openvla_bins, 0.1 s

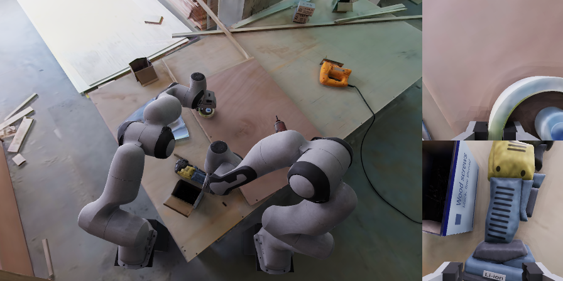R -2 188 1146, -12 57 81, 30 -76 58, 49. L -70 -189 1381, -1 46 89, 100 3 0, 12. Camera 1224, 2 -45 -89

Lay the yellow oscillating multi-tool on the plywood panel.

127 125 132 125 127 128 218 128 128 128 128 128 128 0
